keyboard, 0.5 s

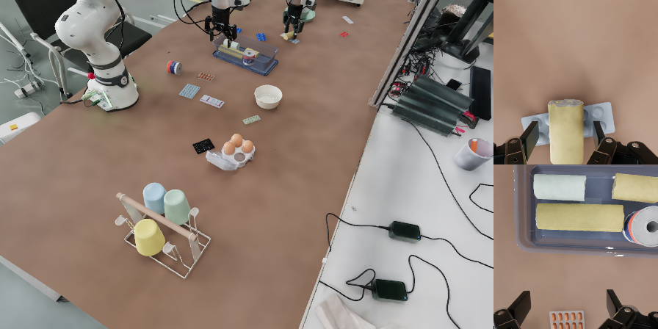R -90 732 1214, -4 100 2, 90 5 -43, 87. L 275 826 1488, -1 100 0, 58 0 -82, 65. Camera 848, 3 81 59, 100 -4 0

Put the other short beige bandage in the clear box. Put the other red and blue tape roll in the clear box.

R> a69 s19 q2 L> f1 s1 x1
